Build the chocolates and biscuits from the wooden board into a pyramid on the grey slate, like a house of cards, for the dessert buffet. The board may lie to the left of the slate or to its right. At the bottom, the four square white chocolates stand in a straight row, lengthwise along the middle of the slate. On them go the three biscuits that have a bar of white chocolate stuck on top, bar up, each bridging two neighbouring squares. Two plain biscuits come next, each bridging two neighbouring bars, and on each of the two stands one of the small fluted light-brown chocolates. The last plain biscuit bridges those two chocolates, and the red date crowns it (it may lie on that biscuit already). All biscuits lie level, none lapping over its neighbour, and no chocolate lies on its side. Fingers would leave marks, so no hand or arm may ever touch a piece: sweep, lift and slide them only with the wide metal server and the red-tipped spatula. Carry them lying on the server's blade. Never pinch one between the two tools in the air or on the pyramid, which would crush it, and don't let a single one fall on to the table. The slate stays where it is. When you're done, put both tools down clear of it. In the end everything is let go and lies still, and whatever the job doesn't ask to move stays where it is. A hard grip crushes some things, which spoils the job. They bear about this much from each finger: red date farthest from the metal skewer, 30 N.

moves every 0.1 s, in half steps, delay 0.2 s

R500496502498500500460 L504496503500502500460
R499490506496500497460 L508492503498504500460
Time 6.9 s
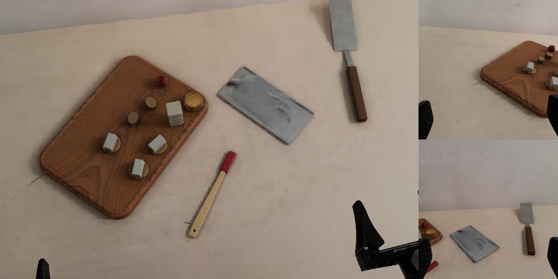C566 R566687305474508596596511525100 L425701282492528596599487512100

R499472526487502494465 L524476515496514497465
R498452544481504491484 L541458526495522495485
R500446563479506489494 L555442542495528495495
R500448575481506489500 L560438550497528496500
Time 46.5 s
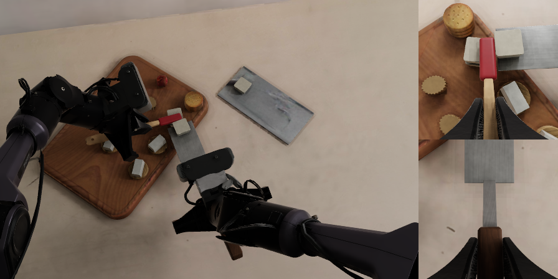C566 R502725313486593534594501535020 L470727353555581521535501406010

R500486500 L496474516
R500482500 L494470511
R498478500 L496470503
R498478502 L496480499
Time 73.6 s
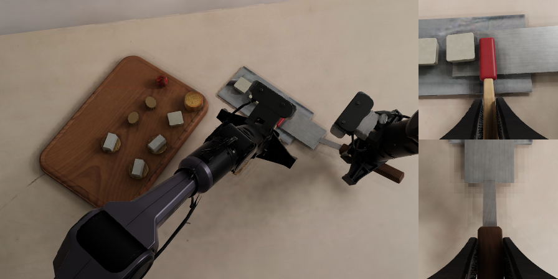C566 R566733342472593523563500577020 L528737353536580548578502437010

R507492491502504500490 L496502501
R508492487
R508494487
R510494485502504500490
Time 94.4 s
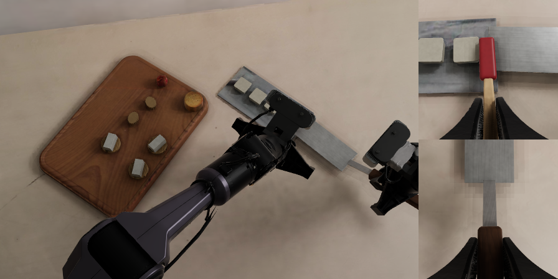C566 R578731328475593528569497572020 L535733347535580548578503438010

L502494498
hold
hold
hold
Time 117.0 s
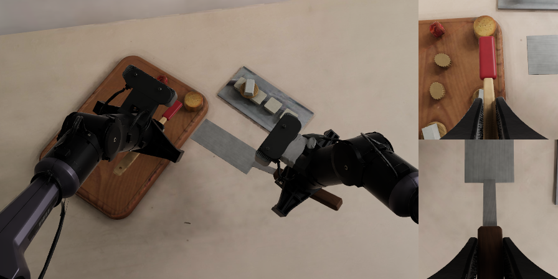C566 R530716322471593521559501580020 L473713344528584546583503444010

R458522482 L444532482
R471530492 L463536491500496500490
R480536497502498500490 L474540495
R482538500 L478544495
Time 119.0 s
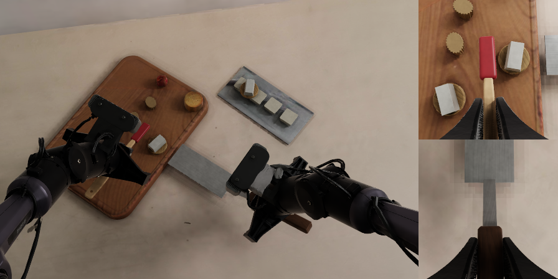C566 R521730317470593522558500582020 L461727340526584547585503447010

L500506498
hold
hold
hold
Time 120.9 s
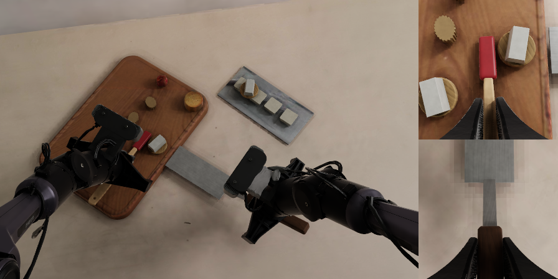C566 R520731317470593522557500582020 L461734339526584547585503447010

L500496500
L502490498500500500490
L509490495500504500490
L515490492
L524492485500508500490
L531492480500510498490
L531492478500510498490
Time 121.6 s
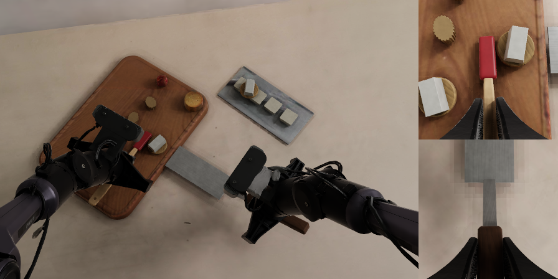C566 R520731317470593522557500582020 L461734339526585546585503447010

L531490480502510500490
L526490483502508500490
L524490487502508500490
L520490489502506498490
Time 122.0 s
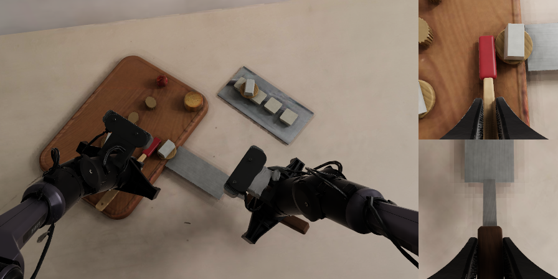C566 R520731317470593522557500582020 L466734335528585545582503443010

L520490489502506498490
L520490487502508498490
L522490487502508500490
L517490490502506500490
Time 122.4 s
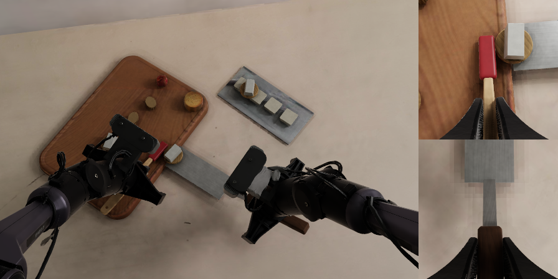C566 R520731317470593521557500582020 L468734334530585544581503441010

L515490494
R500498500 L504488501
R500496500 L497486504
R500492500 L493480505502498498490
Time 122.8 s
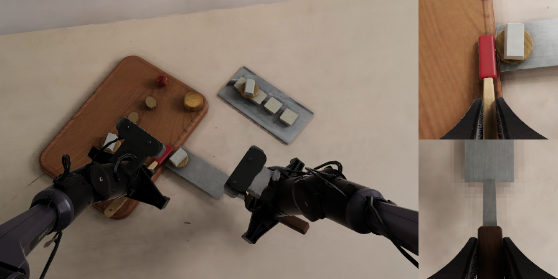C566 R520731317470593521557500582020 L470734333531585543579503439010

R500488500 L491472507
R500482500 L493466507
R500478500 L495464505
R500480502 L499468508
R497484504 L501474508
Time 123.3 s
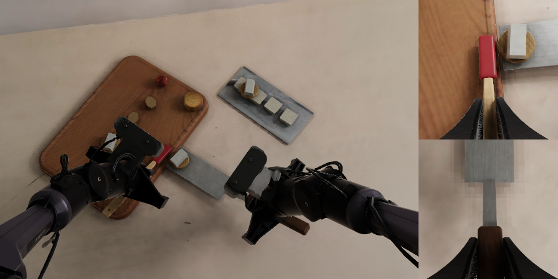C566 R520731316470593521557500582020 L470733332530585543579503439010

R497486504 L501478508
R497486504 L501478508
R497486506 L501478508
R497488506 L501480508
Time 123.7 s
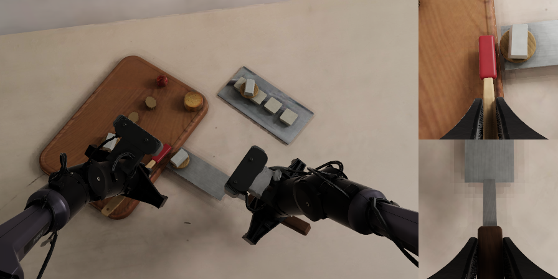C566 R520730316470593521557500582020 L470732332530585543579502439010

R497490504 L499484508
R498494502 L499490506
L499496504
hold
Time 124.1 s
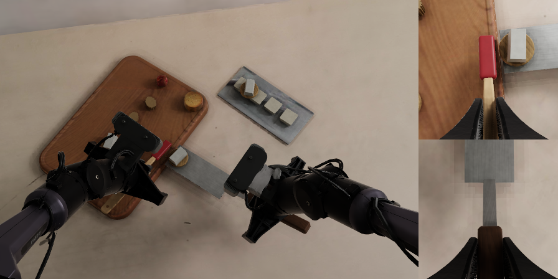C566 R520729316470593521557500582020 L470729333531584544579503439010

hold
hold
R500490500 L500482500
R502480500 L502464500
R511468508 L514440504
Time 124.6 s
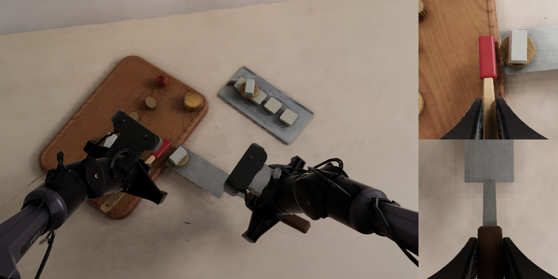C566 R520728316470593521557500582020 L470729333531584544579502439010

R520462513 L525428507
R522466513 L527436508
R535474523 L547450508
R546480530500502498490 L563462512500502500490
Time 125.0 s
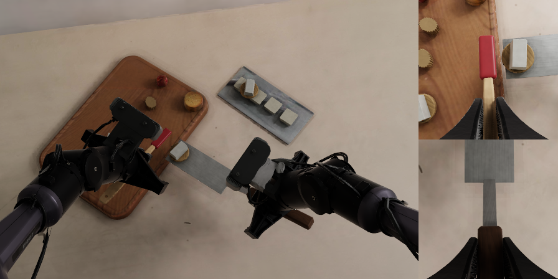C566 R522722318469593521557500582020 L472718336530584545580503440010

R552482535 L573466516
R554488537500504500490 L580486519500504500490
R556494538 L584502521
R557498538500504502490 L586512522498504500490
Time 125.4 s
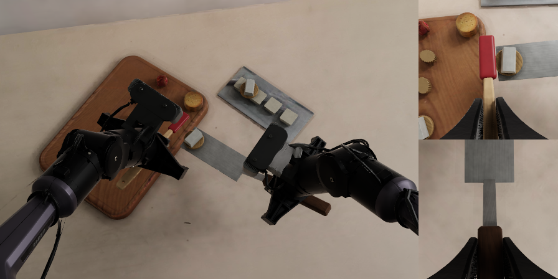C566 R530719323471593522557498582020 L482710339531583546579504439010

R557500540498504502490 L588514522
R557502540498506502490 L588512524498504498490
R557506540 L588510524
R557508538 L588510522
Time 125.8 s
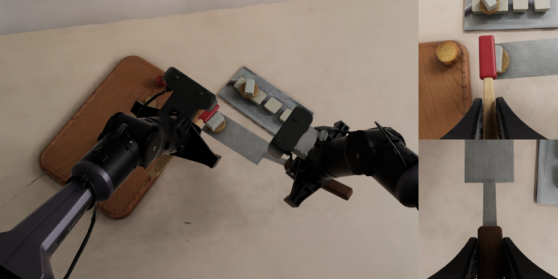C566 R539718330471593524559498580020 L496710344533583546579503438010

R557508538498504502490 L588510522500502500490
R557506538 L588512522
R554512537 L584526519500504500490
R552518535496504501490 L582540519
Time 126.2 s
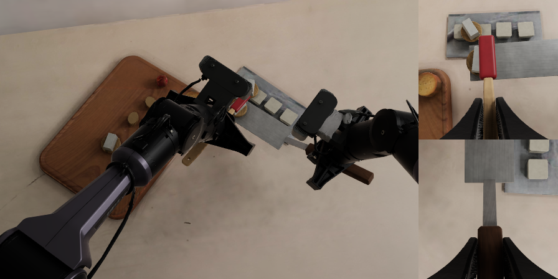C566 R548718336472593525561497579020 L508710348534582546578503438010

R550522533 L578548518
R537520523 L559542510
R524522515 L542548504
R513524508 L530552502
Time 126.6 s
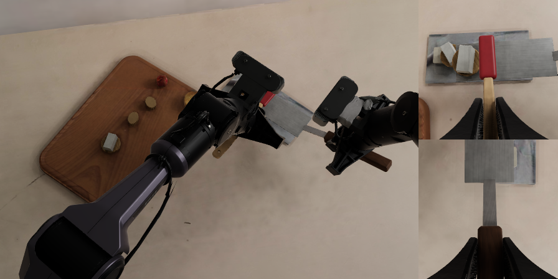C566 R557720343473593525562497578020 L520715353534582546578502437010

R509524507 L526552501
R509522507 L524546501
R509518509 L524536501504504497490
R507516509 L522526501504504497490
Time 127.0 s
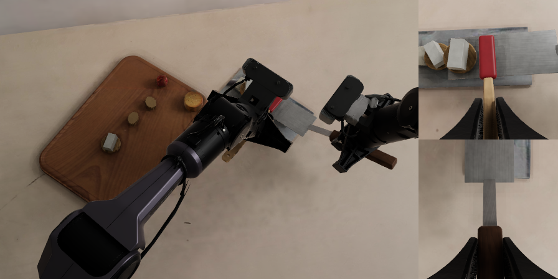C566 R560723344472593523561499579020 L523723353533583544578503437010

R507516507 L516524500
R507518507 L510528499
R509522507 L506530499
R507520505 L504526499
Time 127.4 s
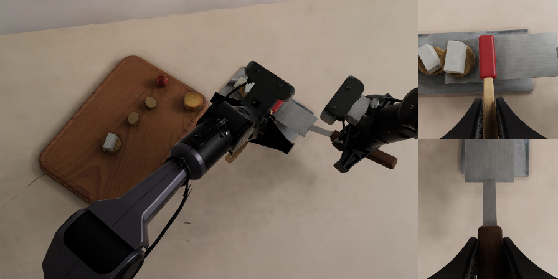C566 R560724345472593524561499579020 L525725355535582546578502437010

R508520503 L502526498
R508522501 L500526502
R506520501 L500524500
R504516499 L502522498
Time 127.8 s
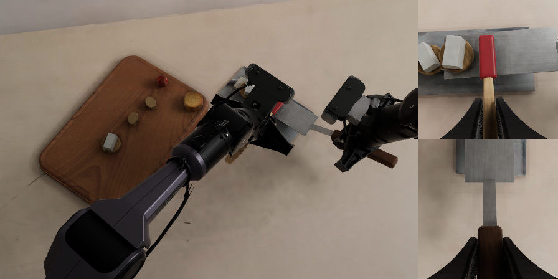C566 R561726346472593524561498579020 L525727355535582546578503437010

R504514497498506502490 L502518498
R503512494498506502490 L504516499
R503514494498506502490 L502516498
R503512494 L502514498
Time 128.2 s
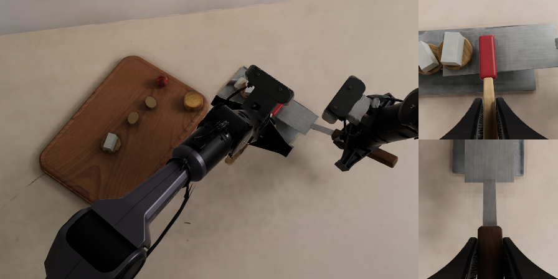C566 R561726346472593525561498579020 L525728355535582546577503437010

R503508496 L502512498
R502506498 L502508498
R502504498 L502504498
hold
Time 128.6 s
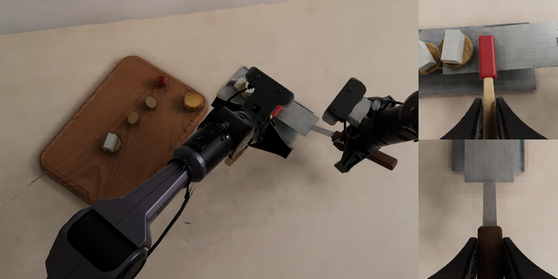C566 R562727346472593525563499578020 L525730355535582546577503436010

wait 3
R500502500 L500504500
R500504500 L498508500
R502506500 L498514502
R502508500 L498518502
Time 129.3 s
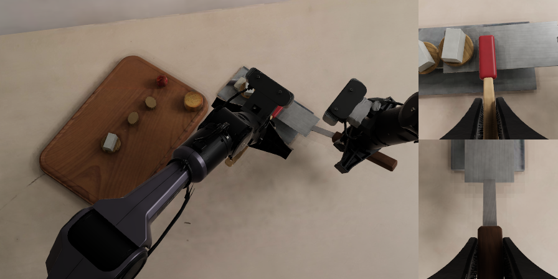C566 R562728346472593524564499577020 L525730354535582546577503436010

R502508500 L498516502
R500506500 L498514502
L498508502
L500504502
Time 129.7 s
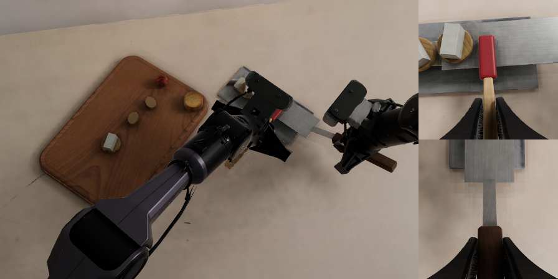C566 R562729346472593524564499577020 L525733354535582545577503436010

hold
hold
hold
hold
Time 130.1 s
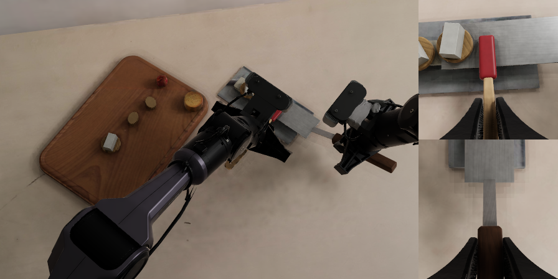C566 R562729346472593524564499577020 L525733354535582546577503436010

L496502503
L496500503
R500494502 L493500505500498500490
R502486502504500501490 L491500507
R504488499 L493500505
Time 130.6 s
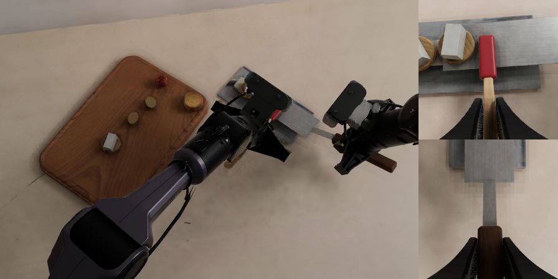C566 R562729346472593524563499577020 L525733355535582546577503436010

R507492495502502500490 L496500503
R507492491
R510492489502504500490
R510492487
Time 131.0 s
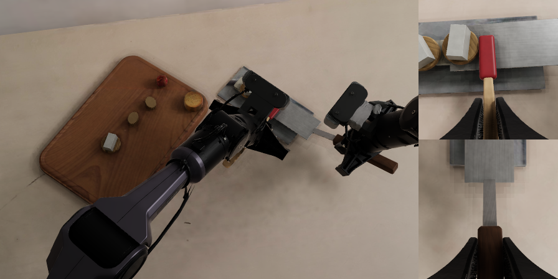C566 R563729345472593524563499577020 L524733355535582546577503436010

R512494487504504501490
R511494489
R511494489502504498490
R511492489502504498490
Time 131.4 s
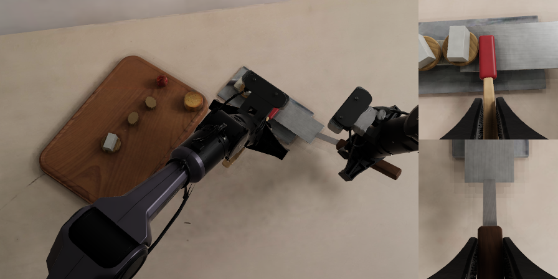C566 R564729342472593525565499576020 L524733356535582546577503436010

R512492487
R512494487502504500490
R512494487502506500490
R509494491 L500500498
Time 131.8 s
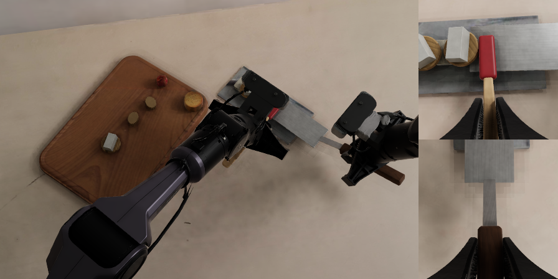C566 R566729340472593525566499575020 L524733356535582546577503436010

R507494493 L503500496
R505492495 L507492493
R504492497 L509484491
R502490498 L509482491
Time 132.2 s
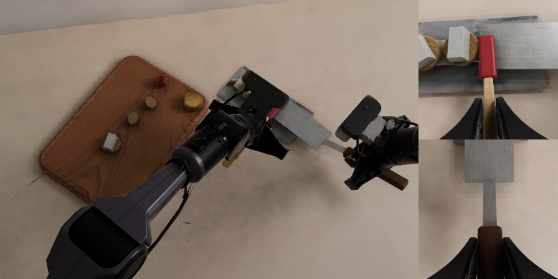C566 R567729338473593526568499574020 L524733356535582546577503436010

R502488500 L509476493
R502488500 L509470493
R504488499 L509468493
R502488498 L511466493
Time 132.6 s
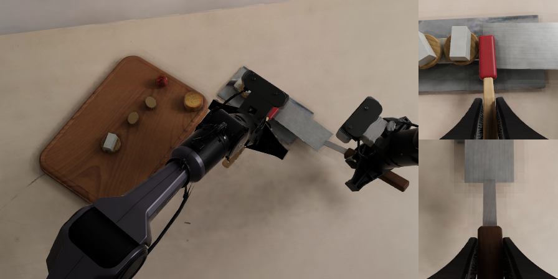C566 R567729338473593526568499573020 L524733355534582545578502437010

R503490496 L511466495
R501492496 L510470497
R501494496 L510474499
R501494496 L512476500
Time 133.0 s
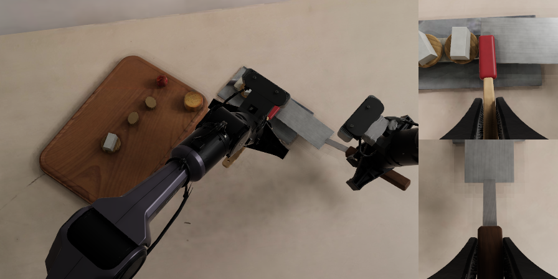C566 R567728338473592528568498573020 L524731354534583544578502437010

R501494496 L512476500
R501496496 L510480499
L506486499
L502494500
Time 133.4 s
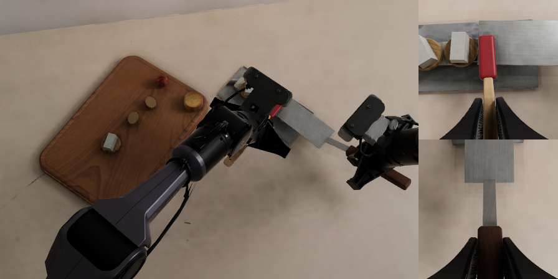C566 R567727338473592528568498573020 L525729354534582545577502437010

hold
hold
hold
hold
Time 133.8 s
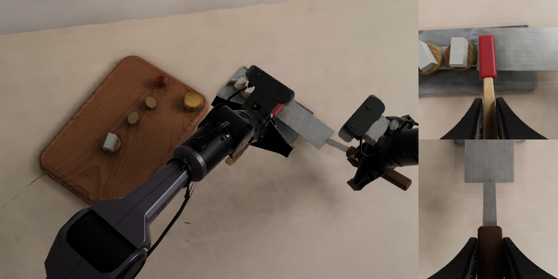C566 R567727338473592528568498573020 L525728354535582546577503437010

R500490500 L498488500
R500480500 L496474499
R487462494 L476454495
R475448491 L459436492500498502490
R460454485502498500490 L433446491
R448464479 L417466489496494503490
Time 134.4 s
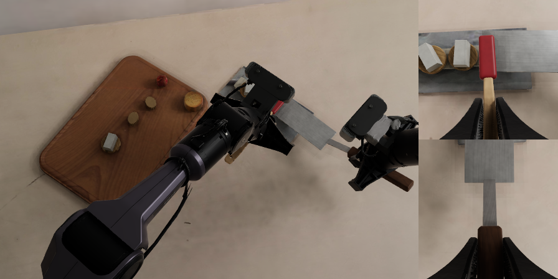C566 R567723336473592527569498573020 L524721353535582546577503437010

R445474474500494500490 L407484490496492503490
R462486481 L436494496496494501490
R462496479 L438500494
R455500476498496500490 L428504492498496500490
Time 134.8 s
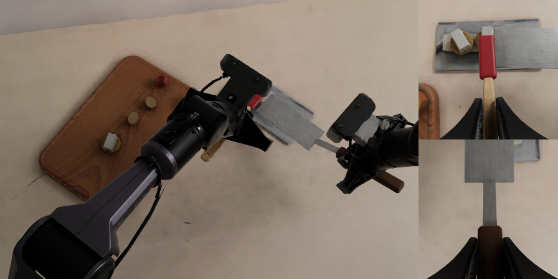C566 R558717332472592527567498575020 L511715351531583546579504439010

R445500471 L417506489498494500490
R462500483 L436506496
R462500485502498500490 L436504497500494500490
R456498484504496501490 L428504494
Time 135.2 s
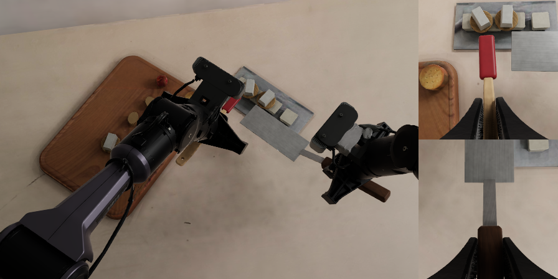C566 R551717327472593523565500576020 L499714349530584546581503441010

R446498479504494501490 L416504491500494500490
R461498487 L436506496
R461498487 L434506495498494500490
R456498484504498501490 L426504492498494500490
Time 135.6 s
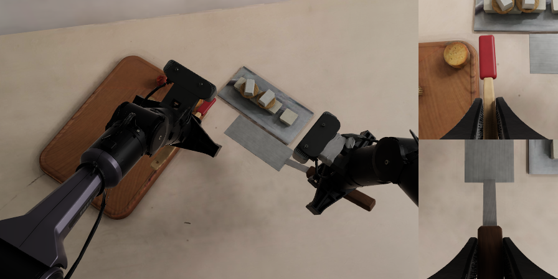C566 R544717323471593522563501578020 L488714348528584546582504443010

R444498478504496501490 L415506487498494500490
R459498487 L436506494
R459498487 L436506494500494500490
R454498484504498503490 L426506492500494500490
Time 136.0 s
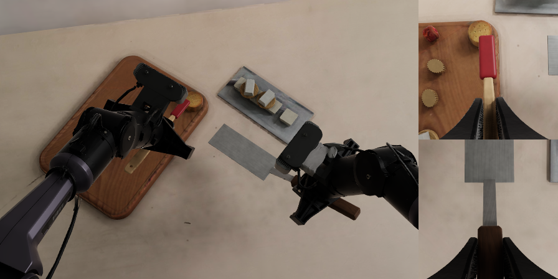C566 R537717319471593521562501579020 L477714346526585546584503446010

R444498478504496503490 L415506487498494500490
R457496486 L434506493
R457496488 L437506492498494500490
R450496485506496503490 L429506489498494500490
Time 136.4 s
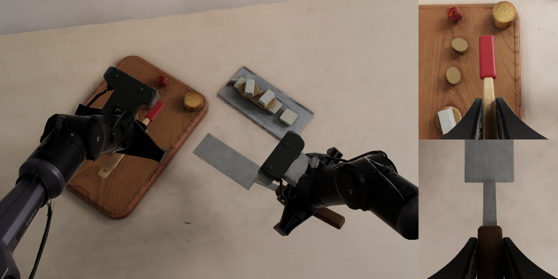C566 R531717315471593520560501580020 L465714345525585546585504448010

R440494482506496503490 L416508483498494502490
R453494492506498503490 L435508489
R453504492504498503490 L437520488496496499490
R447516491504496503490 L431530485496496499490
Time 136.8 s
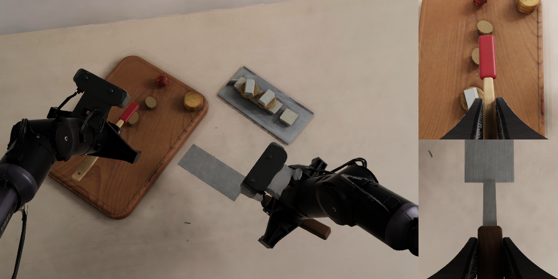C566 R524717310471593520559501581020 L454713343522585547587504451010

R441520486504496503490 L426538482496496499490
R451516491505496505490 L439532488496494499490
R462520499505498505490 L458536494
R469526502505498505490 L472540496
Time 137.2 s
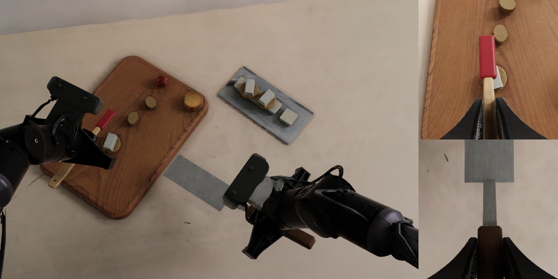C566 R518720307471594520558501582020 L444717341522586546588503452010

R476530501 L476548495
R480530497 L478548495
R482526500 L480544495
R486518500 L484536496
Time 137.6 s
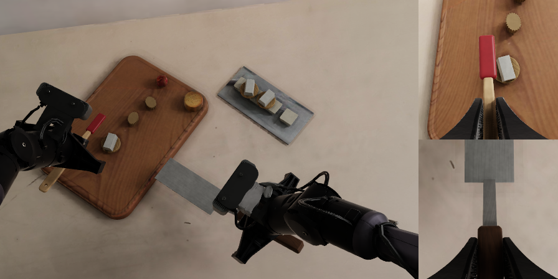C566 R516724307470593521558500582020 L441720341522586547588503452010

R488516502 L491534495
R490518503 L497534494
R490520503 L499534494
R492520501 L501534494
